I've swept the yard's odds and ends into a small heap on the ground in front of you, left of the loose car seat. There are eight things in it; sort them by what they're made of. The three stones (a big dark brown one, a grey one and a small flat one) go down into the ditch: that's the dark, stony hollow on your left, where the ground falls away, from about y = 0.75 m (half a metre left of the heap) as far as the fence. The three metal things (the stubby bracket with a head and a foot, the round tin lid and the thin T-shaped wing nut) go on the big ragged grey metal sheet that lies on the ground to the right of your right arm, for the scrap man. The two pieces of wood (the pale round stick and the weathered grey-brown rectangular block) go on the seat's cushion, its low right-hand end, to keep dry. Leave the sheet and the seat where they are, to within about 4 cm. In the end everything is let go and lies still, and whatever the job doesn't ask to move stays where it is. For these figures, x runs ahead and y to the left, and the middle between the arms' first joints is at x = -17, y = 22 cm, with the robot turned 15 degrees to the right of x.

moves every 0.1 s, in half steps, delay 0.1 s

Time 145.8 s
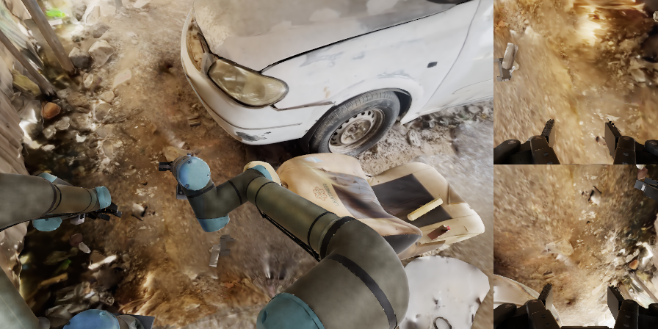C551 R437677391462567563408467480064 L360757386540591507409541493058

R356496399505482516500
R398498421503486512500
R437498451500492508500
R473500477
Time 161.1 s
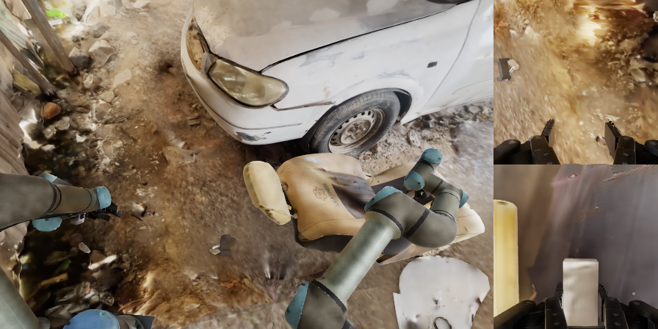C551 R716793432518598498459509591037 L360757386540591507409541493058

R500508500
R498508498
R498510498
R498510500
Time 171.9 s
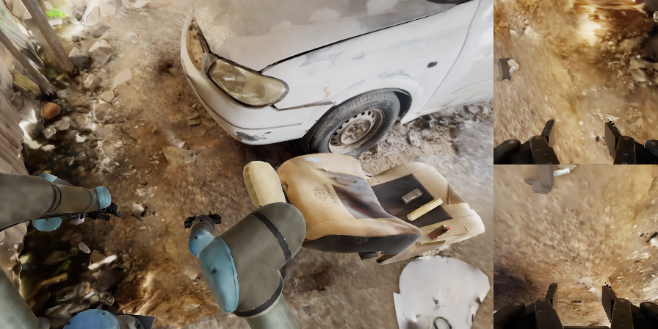C551 R456754384487572568401496485053 L360757386540591507409541493058

R563738473478516493500
R564708465480514495500
R558670461484512495500
R546628466488508497500
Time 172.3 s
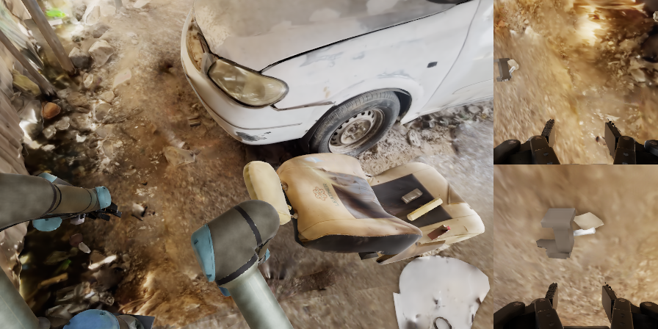C551 R467796379496581558400499495053 L360757386540591507409541493058

R529578476494506498500
R514534491
R504508500
hold
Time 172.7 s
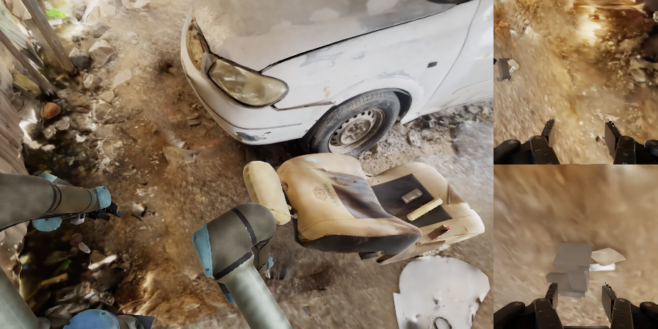C551 R472809375499584555400500498053 L360757386540591507409541493058

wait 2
R500512508496500500500
R499520514494500498500
R499526518492500498500
R499524516494500500500
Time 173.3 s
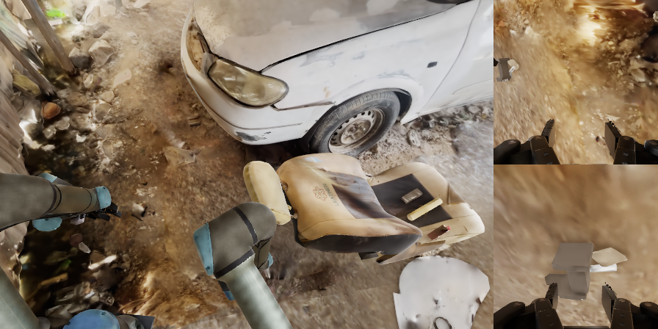C551 R472811377499585553400500499053 L360757386540591507409541493058

R499522514494500500500
R499518512
R501516510
R500516508
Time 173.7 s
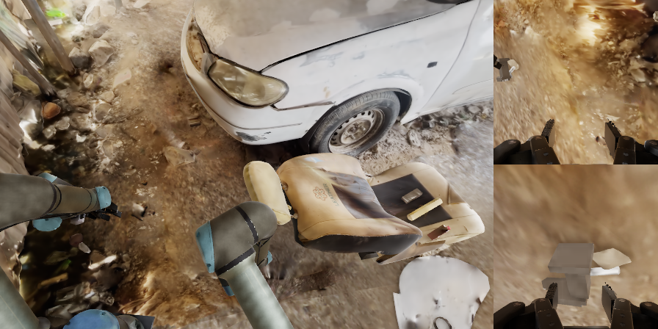C551 R472815379499587550400500499053 L360757386540591507409541493058

R500516508
R500514508
R500514508
R500512508
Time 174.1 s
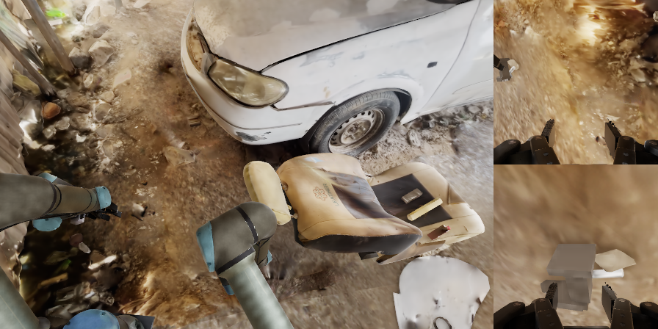C551 R472817380499587550400500499053 L360757386540591507409541493058

R500512506
R500510504
R500510504
R500508504
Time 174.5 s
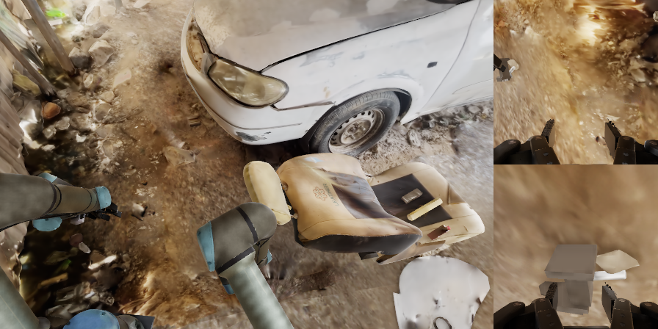C551 R472819382499587550400500499053 L360757386540591507409541493058

R500508504
R500508504
R500508504
R500506504
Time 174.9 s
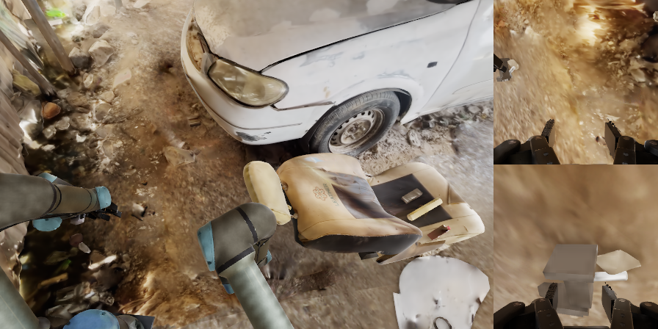C551 R472820382499587550400500499053 L360757386540591507409541493058

R500506502
R500506502
R500506502
R500506504
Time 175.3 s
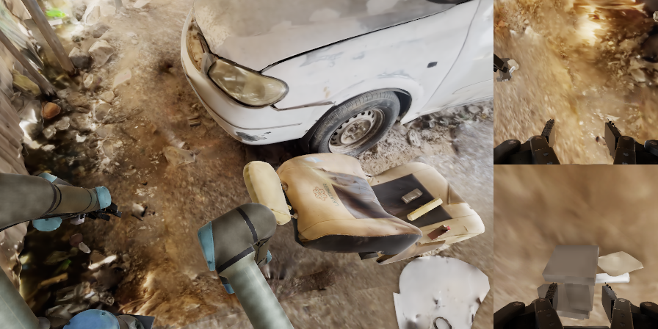C551 R472821383499587550400500499052 L360757386540591507409541493058

R500506504
R500506504
R500506502
R502508502
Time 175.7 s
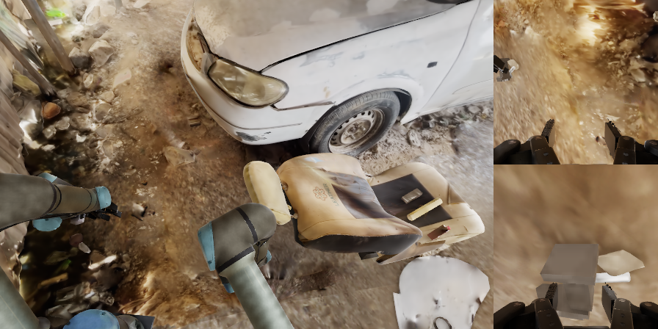C551 R472822383499587550400500499052 L360757386540591507409541493058

R500506502
R500502502500500500460
R500500500500500500460
R500500498500500500460
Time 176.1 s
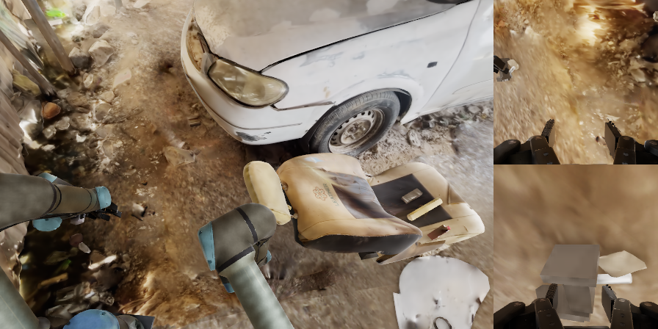C551 R472823384499587550400500499045 L360757386540591507409541493058

R500500500500500500463
R500500500500500500470
R500500500500500500470
R500500500500500500470
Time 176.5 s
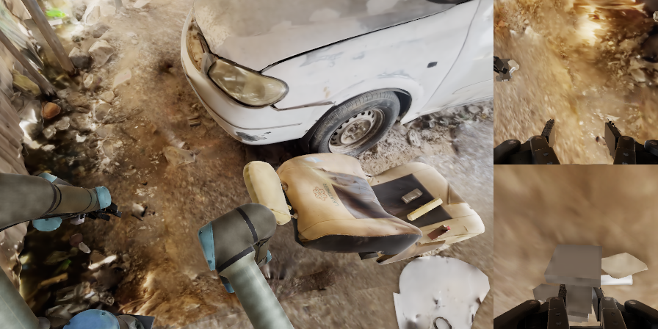C551 R472823384499587550400500499030 L360757386540591507409541493058

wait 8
R500478500
R500456500
R500422496
R500406494
R503392476500510500490
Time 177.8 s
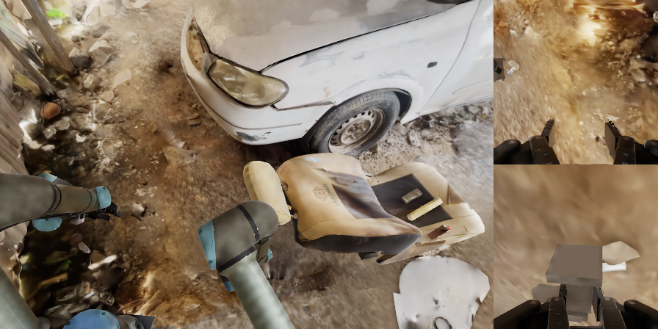C551 R472814383500587550400500499029 L360757386540591507409541493058

R506390464498520502490
R509390439496532502490
R512394427496536502490
R514396415498540502490
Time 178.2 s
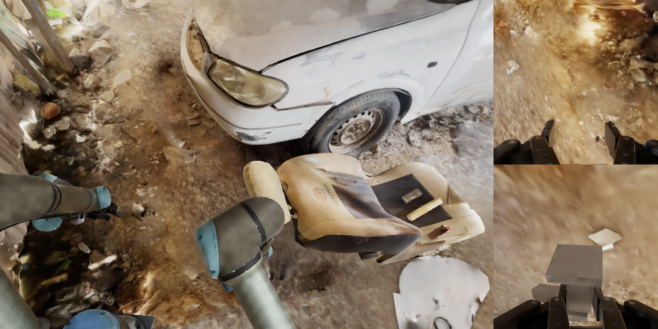C551 R474795375506588548401500512029 L360757386540591507409541493058

R516396415498540502490
R516396415498542502490
R516396417496542502490
R522396419496542502490
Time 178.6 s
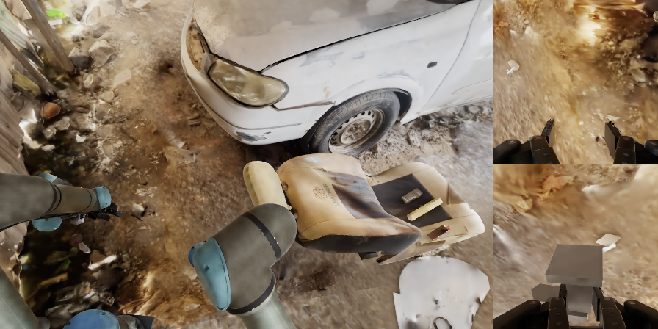C551 R477776359517589543407500537029 L360757386540591507409541493058

R526394421496540502490
R536394426498540502490
R540394430498542502490
R553396439496542504490
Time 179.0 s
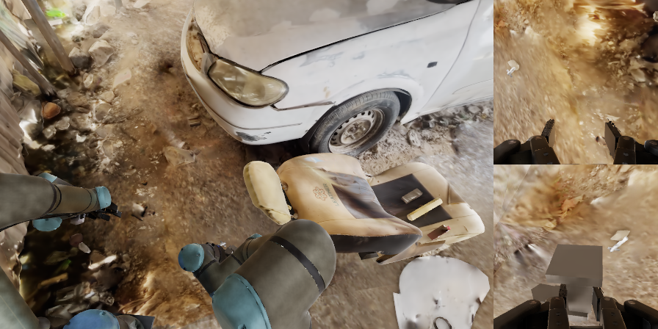C551 R482758345526590535420500560029 L360757386540591507409541493058

R557398445496540508490
R568402454499540514490
R570406460501540518490
R577410470501542520490
